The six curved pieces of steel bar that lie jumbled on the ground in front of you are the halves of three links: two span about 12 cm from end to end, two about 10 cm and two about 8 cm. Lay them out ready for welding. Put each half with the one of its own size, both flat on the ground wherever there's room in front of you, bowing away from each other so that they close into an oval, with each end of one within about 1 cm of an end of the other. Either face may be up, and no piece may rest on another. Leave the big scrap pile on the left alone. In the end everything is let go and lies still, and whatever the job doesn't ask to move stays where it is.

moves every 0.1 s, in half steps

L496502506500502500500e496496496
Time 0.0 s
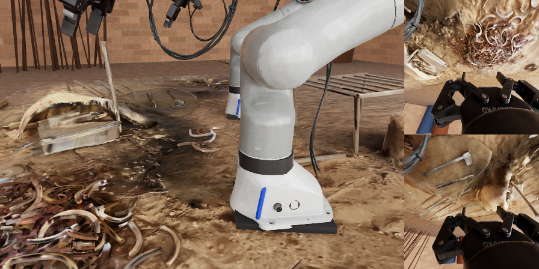C520 R454496597450586503495500400088e604456574 L441502379455589504495502400088e590456382

L487506528498510496500e482482484
L475512558498520494500e461462467
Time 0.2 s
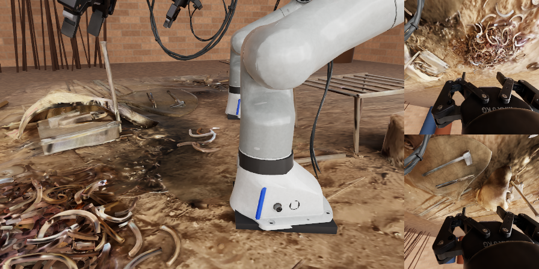C520 R454496597450586503495500400088e604456574 L440503383457590505490501401088e589454380

L462518591496528490500e435444455
L458526617494534488500e413434450
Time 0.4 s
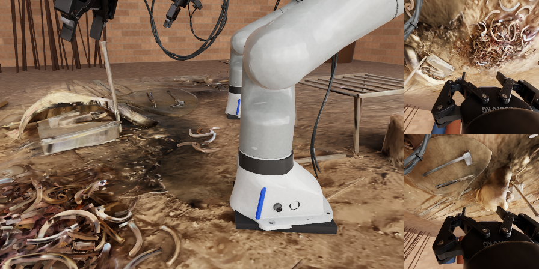C520 R454496597450586503495500400088e604456574 L437506393461592508479500402088e582448375

L461536647492542486500e393428456
L471546673492546484500e375428470
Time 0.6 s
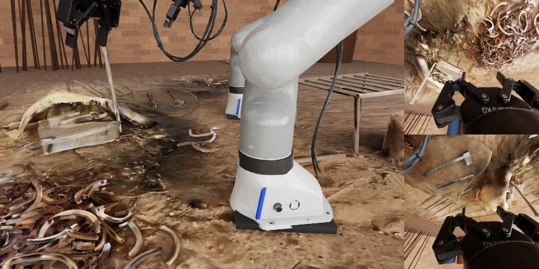C520 R454496597450586503495500400088e604456574 L433510409467594511463498407088e570441371

L490558694490552484500e362434489
L512568710488554484500e358442513
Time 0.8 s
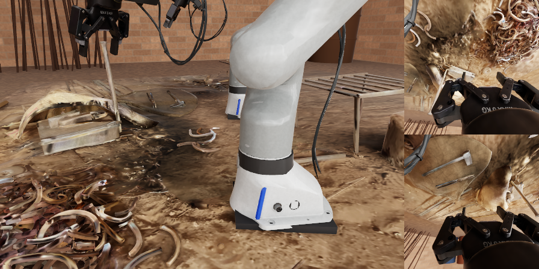C520 R454496597450586503495500400088e604456574 L433517430476596513445497417088e556434371

L540580719488556486500e359454539
L568590719486558486500e367466565
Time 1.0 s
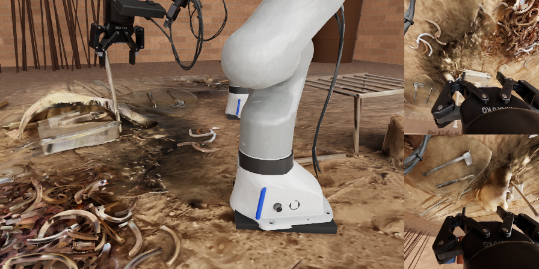C520 R454496597450586503495500400088e604456574 L439526453483598512428496431088e542430376

L598598710486556486500e382478586
L618600692486554488500e404492602
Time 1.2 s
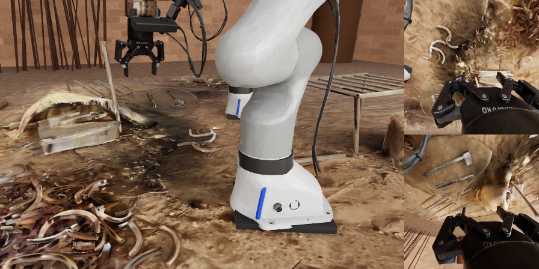C520 R454496597450586503495500400088e604456574 L451536474491599509415497448088e531428385

L633600667486550490500e430504607
L639598639488546492500e452512605
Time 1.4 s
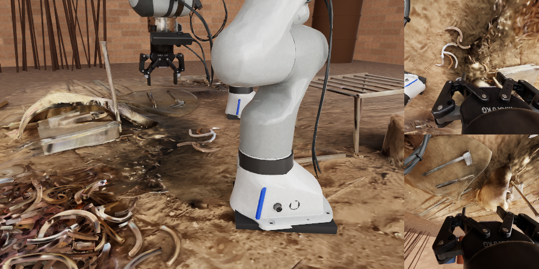C520 R454496597450586503495500400088e604456574 L466547491495600505406498465088e524429396

L634590607490540492500e470516595
L617574578492532494500e484518580
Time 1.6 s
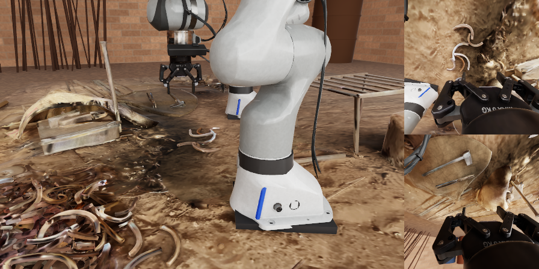C520 R454496597450586503495500400088e604456574 L477555499498600503403499476088e522430404

L587554550492522496500e493516558
L549530529496512498500e499510536
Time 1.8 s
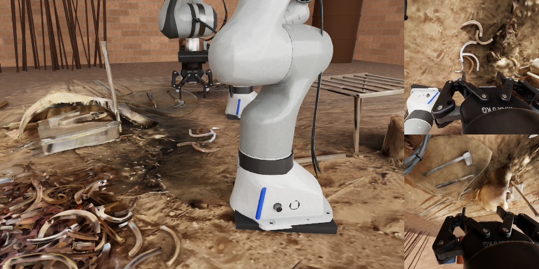C520 R454496597450586503495500400088e604456574 L488561506500600500401500485088e521432410

L514510510e502504514
hold
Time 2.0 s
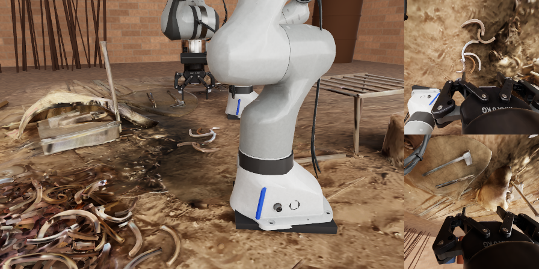C520 R454496597450586503495500400088e604456574 L489562507500600500401500486088e521432412

hold
hold
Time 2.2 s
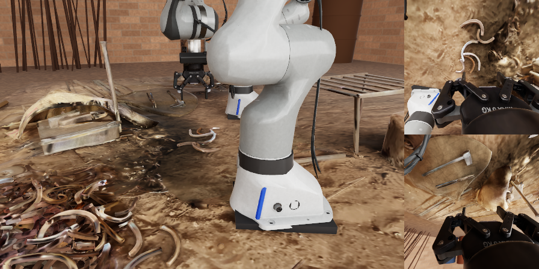C520 R454496597450586503495500400088e604456574 L489562506500600500401500486088e521432412

hold
hold
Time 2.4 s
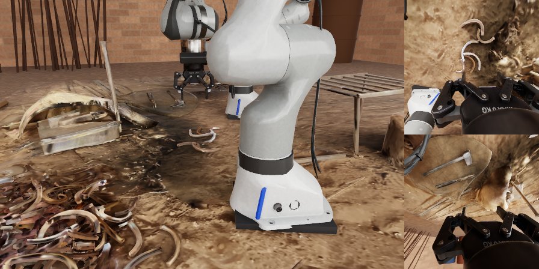C520 R454496597450586503495500400088e604456574 L489562506500600500401500486088e521432412

hold
L510512490500510500492
L520522482500520500492
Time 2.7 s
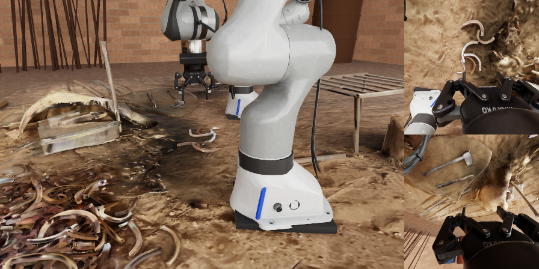C520 R454496597450586503495500400088e604456574 L490563505501600499400500491083e521432412

L541546469500538500473
L553560459500554500480
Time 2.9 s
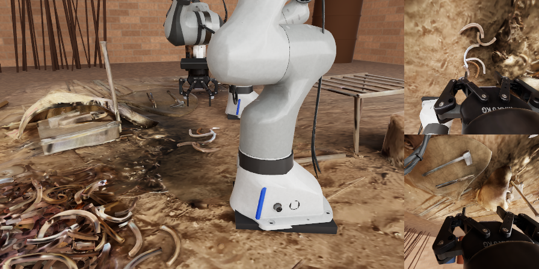C520 R454496597450586503495500400088e604456574 L493567503501600499400501502077e522432412

L559568455502558500463
L555564457502556502473
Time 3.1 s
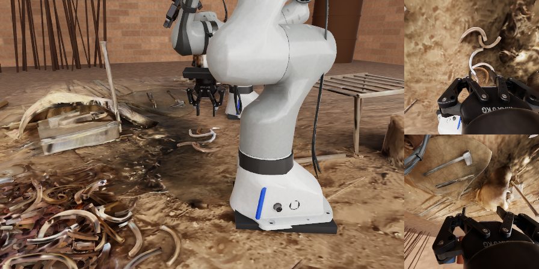C520 R454496597450586503495500400088e604456574 L500574498501600499403501524057e522432412

L537546471502538502476
L524530482502524500485
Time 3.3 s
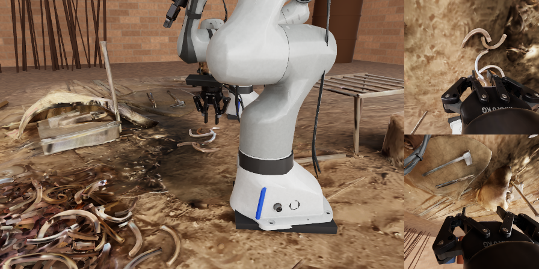C520 R454496597450586503495500400088e604456574 L505580494500600499409500541035e523432413

L506512496502512500494
L502504500
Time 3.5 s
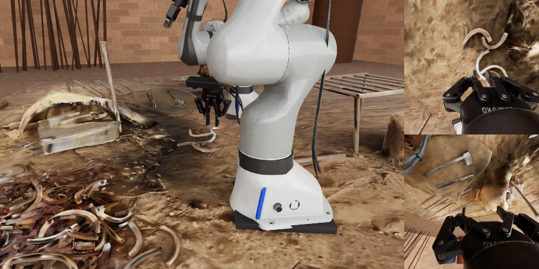C520 R454496597450586503495500400088e604456574 L506581493500600500410500544032e523433413

hold
hold
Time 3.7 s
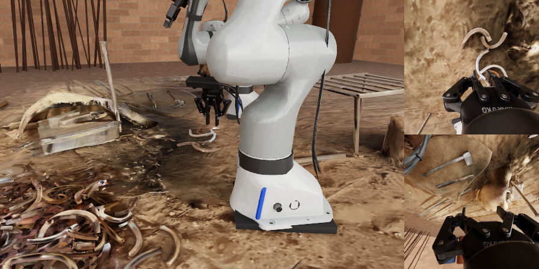C520 R454496597450586503495500400088e604456574 L506580493500600500410500544032e523433413

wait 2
L496514492
L492528484
